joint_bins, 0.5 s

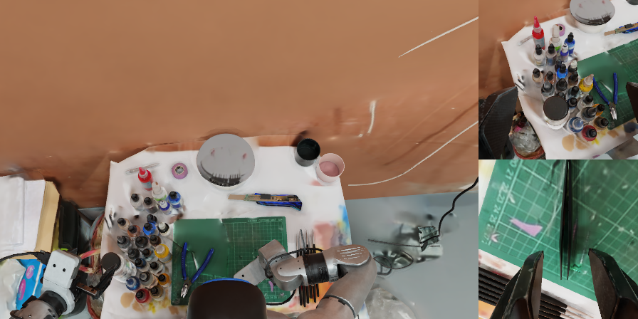R joints -58 -44 86 -38 -18 65 68, 171 -86 35, -2 0 -100, 86 52 -2, 33. L joints 48 64 104 -35 -70 76 -55, 160 276 278, 73 -34 -59, -40 -92 3, 82. Camera 14 -6 1121, 39 -1 -92, -2 -100 0

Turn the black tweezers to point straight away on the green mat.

133 132 130 137 127 122 122 101 128 128 128 128 128 128 128 255
